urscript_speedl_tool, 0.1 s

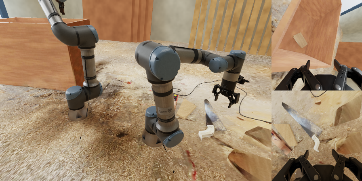R 526 550 825, 0 100 0, 51 0 -86, 87. L -621 75 1557, -19 71 68, -15 -70 69, 88. Camera 791, 0 48 87, 100 0 0

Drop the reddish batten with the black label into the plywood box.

speedl(in_tool([0.000, 0.000, 0.000, 0.00, 0.00, 0.00]), a=5) # right
rq_move(1) # right
speedl(in_tool([-0.262, -0.112, -0.093, 0.27, -0.33, 0.38]), a=5) # left
rq_move(0) # left
